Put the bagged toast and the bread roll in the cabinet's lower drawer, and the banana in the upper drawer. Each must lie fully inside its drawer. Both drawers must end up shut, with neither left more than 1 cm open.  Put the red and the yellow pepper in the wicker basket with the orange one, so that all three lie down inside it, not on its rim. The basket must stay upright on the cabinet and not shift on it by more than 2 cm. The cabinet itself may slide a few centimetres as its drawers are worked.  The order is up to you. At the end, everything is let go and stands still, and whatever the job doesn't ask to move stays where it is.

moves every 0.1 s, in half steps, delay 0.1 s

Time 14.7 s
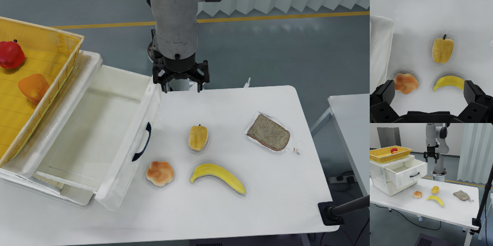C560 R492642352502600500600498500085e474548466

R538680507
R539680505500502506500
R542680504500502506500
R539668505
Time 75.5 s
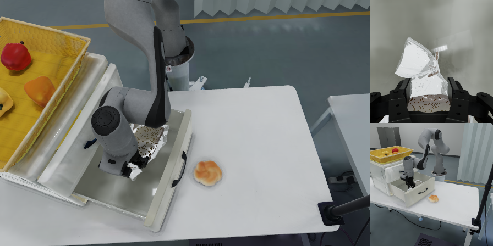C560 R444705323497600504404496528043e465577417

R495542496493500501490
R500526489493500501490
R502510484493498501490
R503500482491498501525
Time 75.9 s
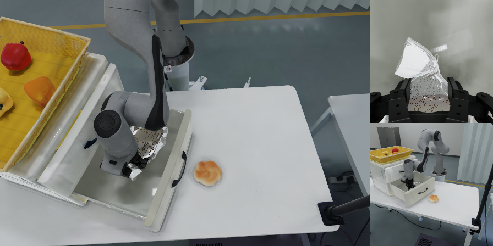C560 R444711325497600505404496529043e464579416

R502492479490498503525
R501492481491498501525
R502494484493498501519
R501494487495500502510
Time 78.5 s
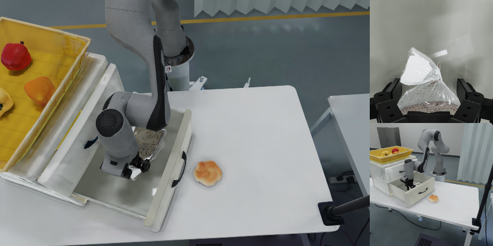C560 R444710322496600501404496529068e464578417

R514406497499500497500
R519376495
R526356493500498496500
R533350492500498494500
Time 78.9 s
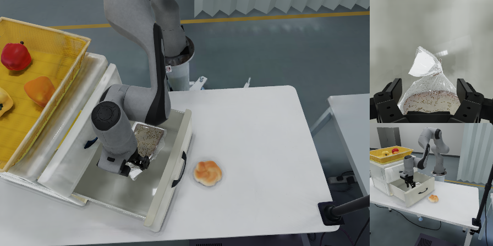C560 R446695320497600500404497528068e465573421

R561362488501484496517
R587376481503470497517
R624406477504452500514
R649430472506438502506
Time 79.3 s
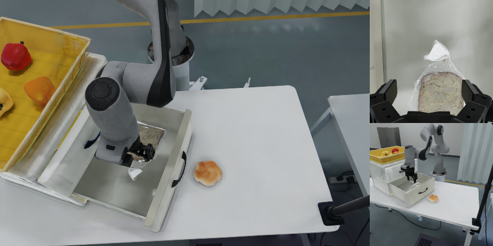C560 R456674319497600500402497518085e469566428

R663452471509428504500
R665464470511424504500
R662486468511418504500
R658508462514414503500
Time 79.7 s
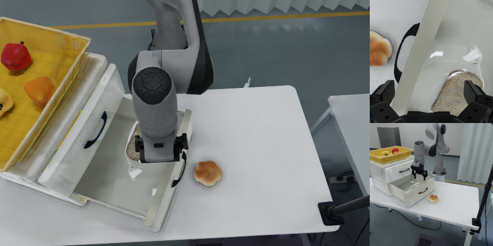C560 R482666317493600503402494482085e475566428

R649550463514412502500
R642582462516412502500
R628616465517416500500
R617634467517420500500
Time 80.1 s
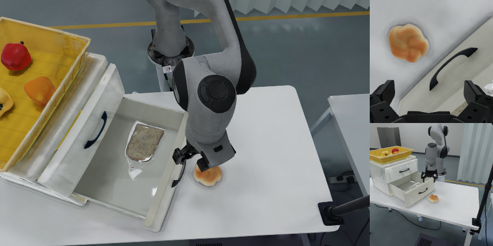C560 R505673316488599505419493442085e482573423

R600636471518428499500
R585628472516436498500
R555586470510456496500
R531548471506474496500
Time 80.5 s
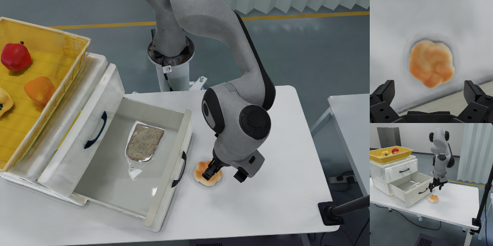C560 R518692316484598509441498419085e488583415

R514516471502486494500
R506500474502492494500
R504498480502494494500
R504502484502496494500
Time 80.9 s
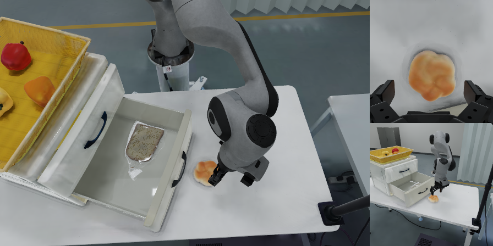C560 R520693314484598508445498417085e489588413

R504508489502498494500
R503510493
R503508497
R504504500
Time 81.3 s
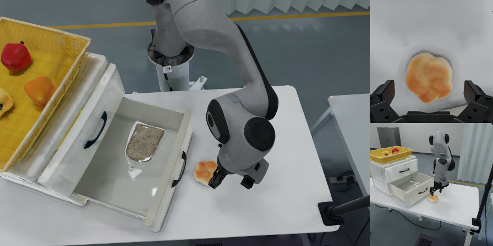C560 R519694312485599509446500416085e488589412

R504498501
R504496501
R503496503
R501496503
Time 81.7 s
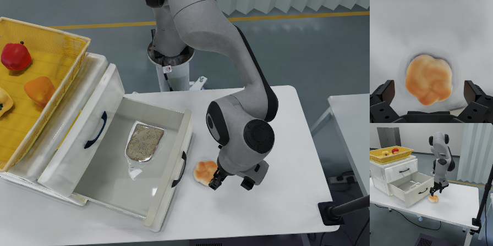C560 R520694312486599509446500416085e488590411

R500498504
R499498504
R499498504
R499498504
R499498504
R499498504
R499498504
R499498504
R499498504
R497498503
R497498503
R493522506
R488546508
R485570511
R484586507
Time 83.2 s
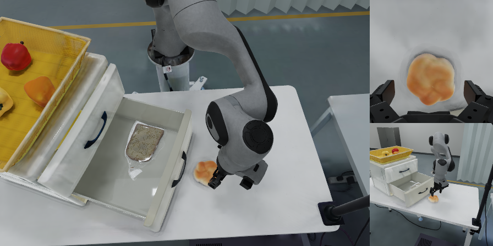C560 R519697314485598511446501416085e488590411

R484586502
R486582498
R489568496
R490556492
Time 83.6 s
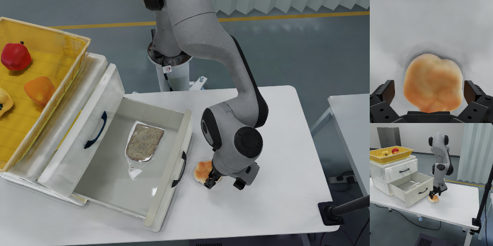C560 R516708316486598512445502416085e488592410

R492546493
R493544491
R496534490
R498528488
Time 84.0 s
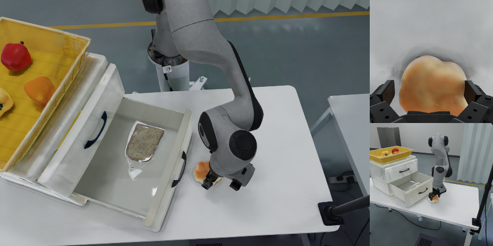C560 R515712317486598511445502416085e487594409

R498522488
R500520489
R500520489
R500520489
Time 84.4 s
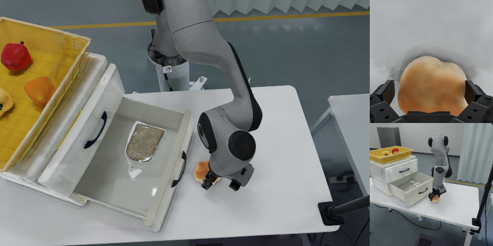C560 R515713317486598511445502416085e487594409

R500518489
R499512491
R500506494
R500500494
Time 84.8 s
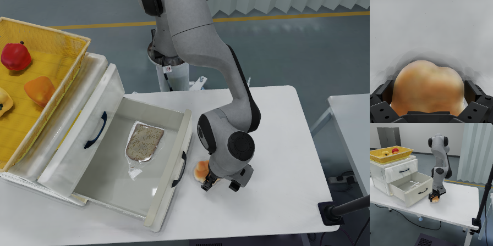C560 R515715316486599509446500416085e487595408

R500498494
R501496496
R501496496
R501496496
R503498497
hold
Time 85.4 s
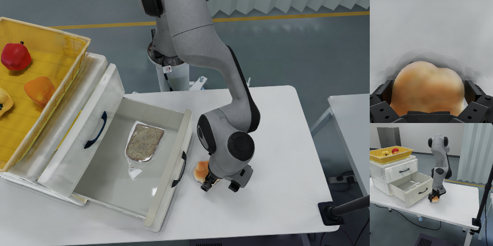C560 R515715316486599509446500416085e487595408

hold
hold
hold
R499500502502500501460
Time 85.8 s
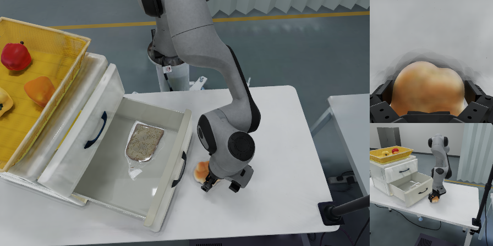C560 R515715315486599509446500416085e487595408

R499500502502500501460
R499500502502500501460
R499502504502500501460
R499502504502500501460
